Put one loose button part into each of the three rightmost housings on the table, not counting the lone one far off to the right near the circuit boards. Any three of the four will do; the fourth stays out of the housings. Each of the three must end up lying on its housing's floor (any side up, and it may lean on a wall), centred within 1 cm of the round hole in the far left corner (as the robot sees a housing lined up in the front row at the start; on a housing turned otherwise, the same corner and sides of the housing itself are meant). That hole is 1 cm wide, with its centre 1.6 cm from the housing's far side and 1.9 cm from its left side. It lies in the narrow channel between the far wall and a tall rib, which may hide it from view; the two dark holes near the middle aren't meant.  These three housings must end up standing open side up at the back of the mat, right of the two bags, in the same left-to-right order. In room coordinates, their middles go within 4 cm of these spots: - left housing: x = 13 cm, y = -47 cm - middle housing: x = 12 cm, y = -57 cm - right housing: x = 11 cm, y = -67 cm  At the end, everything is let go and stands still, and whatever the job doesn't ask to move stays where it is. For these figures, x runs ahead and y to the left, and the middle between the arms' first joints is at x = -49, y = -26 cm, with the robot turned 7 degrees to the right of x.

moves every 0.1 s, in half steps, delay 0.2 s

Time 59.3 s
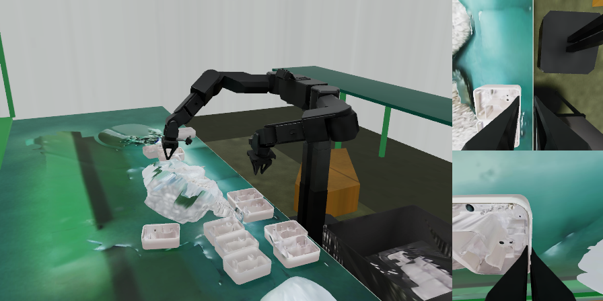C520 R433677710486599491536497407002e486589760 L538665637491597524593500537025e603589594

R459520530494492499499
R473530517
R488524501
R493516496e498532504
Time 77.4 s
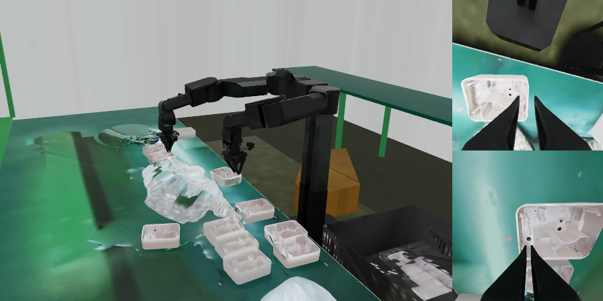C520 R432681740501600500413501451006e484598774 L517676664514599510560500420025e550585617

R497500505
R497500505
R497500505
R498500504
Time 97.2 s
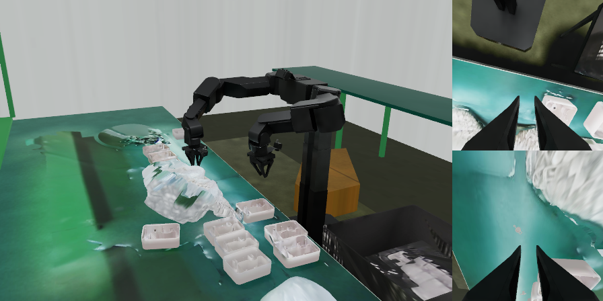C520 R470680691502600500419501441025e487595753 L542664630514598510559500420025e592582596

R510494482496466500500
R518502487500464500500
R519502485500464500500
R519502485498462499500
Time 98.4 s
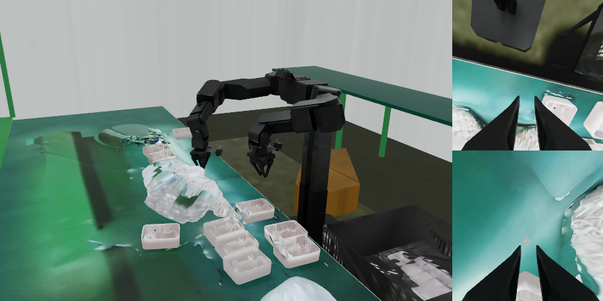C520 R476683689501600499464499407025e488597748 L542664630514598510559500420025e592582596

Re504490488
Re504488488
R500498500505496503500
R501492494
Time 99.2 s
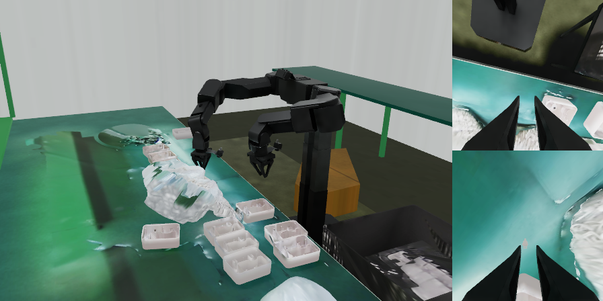C520 R477683688500600500466500406025e489596746 L542664630514598510559500420025e592582596

hold
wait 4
R502514505
R501526512
R505530512
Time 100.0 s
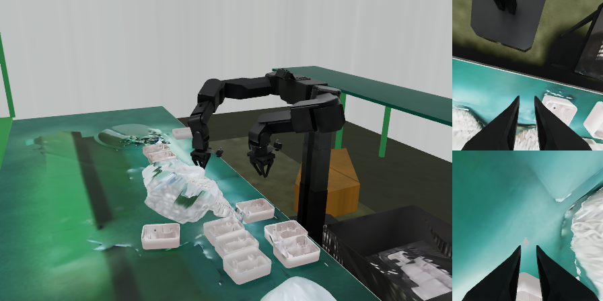C520 R476683688499600500466500406025e489596746 L542664630514598510559500420025e592582596

R508530511
R508528511
R505524507
R505520507
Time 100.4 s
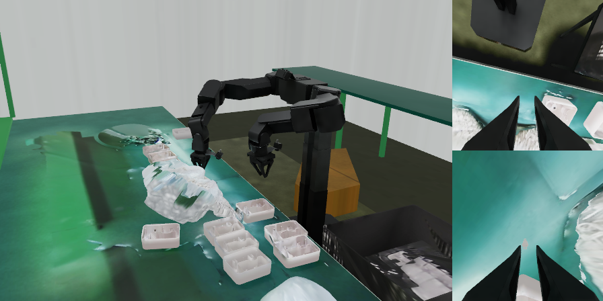C520 R476686689498600500466499406025e489597746 L542664630514598510559500420025e592582596

R505520507e502502496
R503516506499502497474e501498498
R502510508501502498474
R507504504499502497488
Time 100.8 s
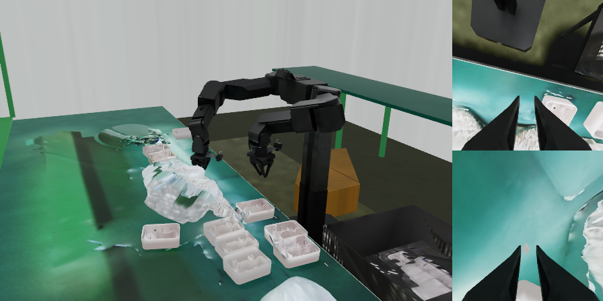C520 R475688689499600500466499406012e489598746 L542664630514598510559500420025e592582596

R509502505499502497495
R508502502499500497495
R509506500500500496495
R508506502
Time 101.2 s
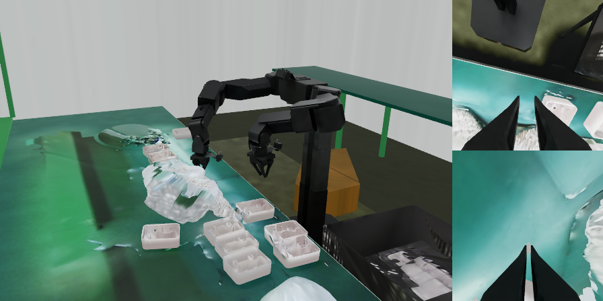C520 R475688689498600500466499406006e489597746 L542664630514598510559500420025e592582596

R504504505
R505496503
R504488502
R504456500
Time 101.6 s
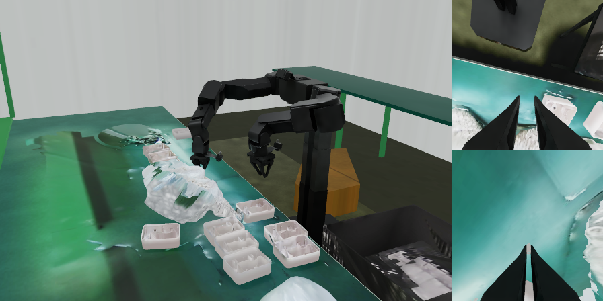C520 R476688689499600500466500406006e489596746 L542664630514598510559500420025e592582596

R503424499
R493436496
R495472497e502474505
R505502503
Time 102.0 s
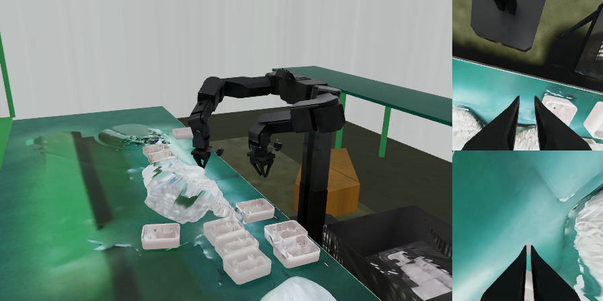C520 R475678689498600500465500406006e489592747 L542664630514598510559500420025e592582596

R508506507
R508504502
R508502502
R504500500
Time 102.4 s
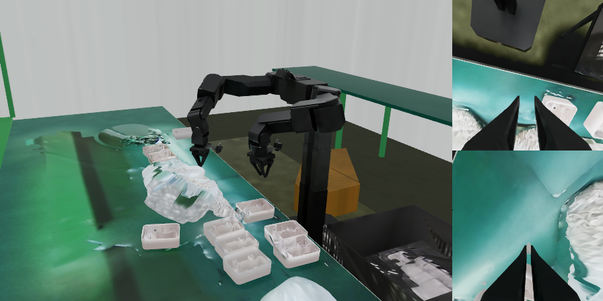C520 R475678689499600500465499406006e489590747 L542664630514598510559500420025e592582596

R504502500
hold
hold
hold
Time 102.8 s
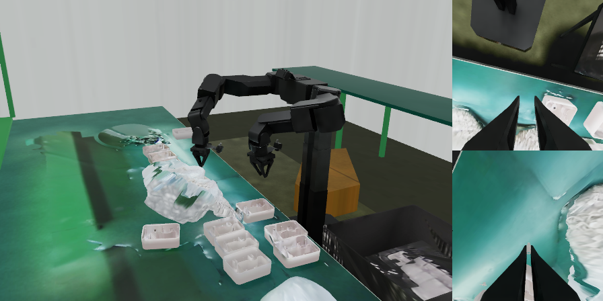C520 R476678689499600500466500406006e489590748 L542664630514598510559500420025e592582596

hold
R476498519500514500495
R453494536500528500495
R429492551501536503495
R420490552500538504495
R420488548500536504495
R422486544500538504495
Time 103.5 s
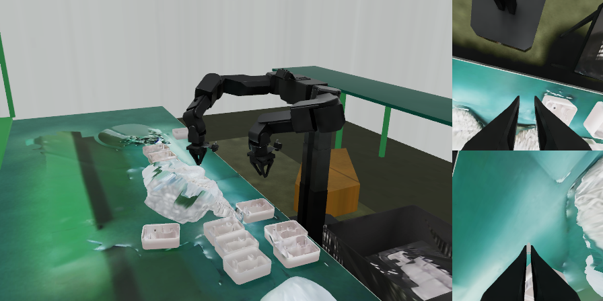C520 R470678697502600500448501414006e488590753 L542664630514598510559500420025e592582596

R421484546502538505495
R419484549502536505495
R419484549499538506495
R424486548499536506495e493508526
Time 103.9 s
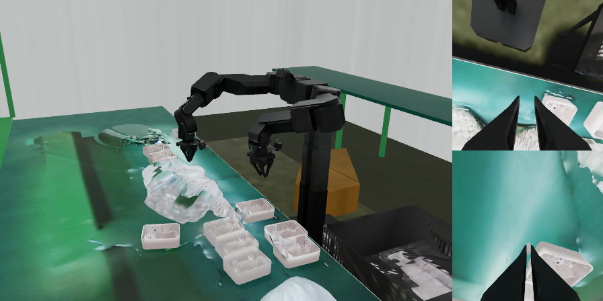C520 R458677705503600500430502429006e486589757 L542664630514598510559500420025e592582596

R443488538502524505495e494510519
R456490522497522501495
R469498515498520499495
R467500519499518502495
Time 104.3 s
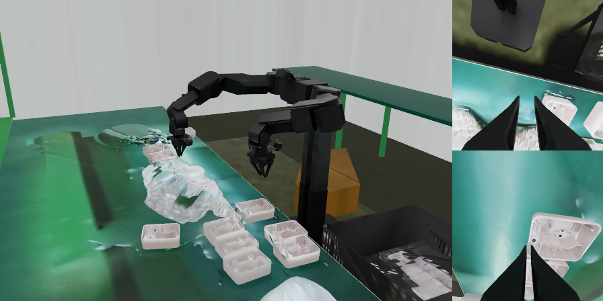C520 R448674712500600500418500443006e486589761 L542664630514598510559500420025e592582596

R471500516499514502495
R475502516499512502495
R478504515502510501495
R486510513502508501495
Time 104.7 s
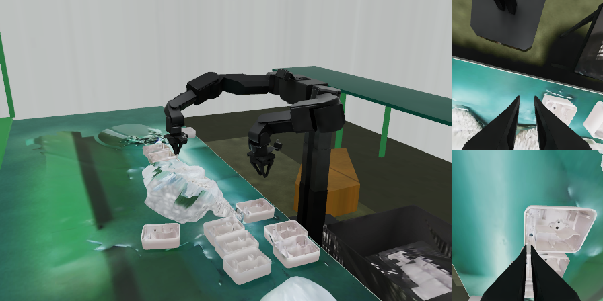C520 R444673714500600499414499449006e486590761 L542664630514598510559500420025e592582596

R489516508501506503495e498520504
R498520504
R499520502
R494510503
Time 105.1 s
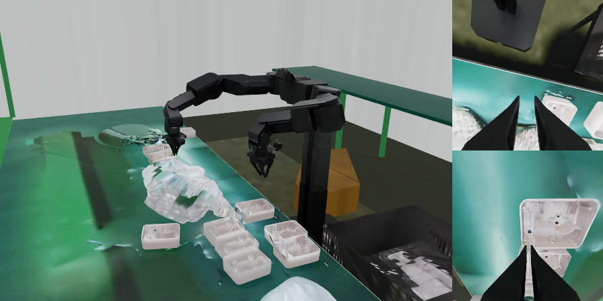C520 R443675715500600500413500451006e485592761 L542664630514598510559500420025e592582596

R492502502
R490500501
R492500502
R490502501
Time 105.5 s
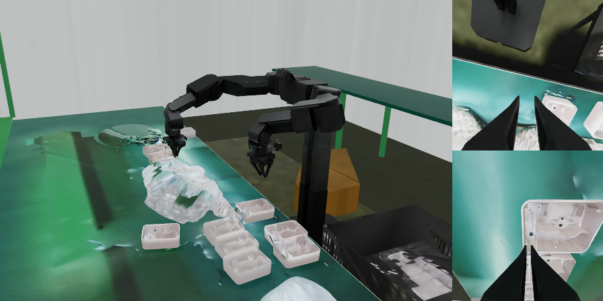C520 R443677715500600501413500451006e485593761 L542664630514598510559500420025e592582596

R493502501
R495502502
hold
hold
